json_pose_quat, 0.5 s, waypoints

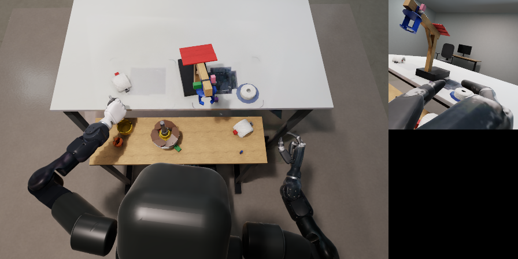R 381 -377 145, 78 61 15, 58 -79 22, 21, tips -1 91 168, 6 136 173, -6 102 117, -26 105 118, -44 107 116. L 521 341 43, 65 43 -62, 57 -82 2, 24, tips -6 82 181, -5 130 184, 9 98 122, 27 101 123, 45 104 119. Camera 12 -37 1085, 37 1 -93, 4 -100 0
{"right": {"position": [0.381, -0.377, 0.145], "rotation": [0.167, -0.590, -0.280, -0.739], "gripper": 0.021, "thumb": [-0.001, 0.091, 0.168], "index": [0.006, 0.136, 0.173], "middle": [-0.006, 0.102, 0.117], "ring": [-0.026, 0.105, 0.118], "little": [-0.044, 0.107, 0.116]}, "left": {"position": [0.521, 0.341, 0.043], "rotation": [0.120, -0.858, -0.273, -0.418], "gripper": 0.024, "thumb": [-0.006, 0.082, 0.181], "index": [-0.005, 0.130, 0.184], "middle": [0.009, 0.098, 0.122], "ring": [0.027, 0.101, 0.123], "little": [0.045, 0.104, 0.119]}}

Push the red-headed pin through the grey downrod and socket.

{"right": {"position": [0.381, -0.377, 0.146], "rotation": [0.167, -0.589, -0.280, -0.739], "gripper": 0.027, "index": [0.006, 0.135, 0.172]}, "left": {"position": [0.549, 0.354, 0.024], "rotation": [0.135, -0.850, -0.259, -0.437], "gripper": 0.030, "thumb": [-0.006, 0.083, 0.181]}}
